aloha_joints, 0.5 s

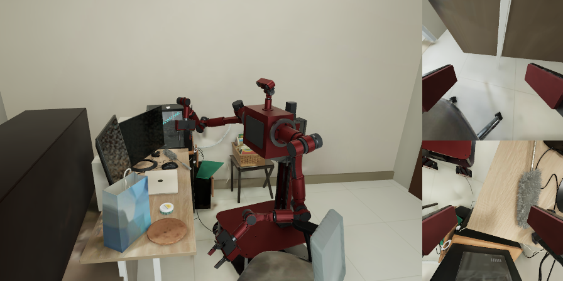R joints 157 -43 -103 -94 71 139 -74, 453 -507 133, 13 11 -99, 97 18 14, 92. L joints -79 -88 105 -102 17 46 -21, 563 420 -223, 74 1 -67, 0 -100 -1, 92. Torso joints 463. Base. Camera 980 1496 866, -33 -88 -34, -94 35 0
[-1.382, -1.541, 1.833, -1.784, 0.304, 0.801, -0.372, 1.00, 2.749, -0.752, -1.802, -1.639, 1.248, 2.428, -1.297, 1.00, 0.463, 0.000, 0.000, 0.000]

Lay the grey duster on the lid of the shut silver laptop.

[-1.382, -1.541, 1.833, -1.784, 0.304, 0.801, -0.372, 1.00, 2.749, -0.752, -1.802, -1.640, 1.248, 2.428, -1.297, 1.00, 0.463, 0.024, 0.008, 0.030]
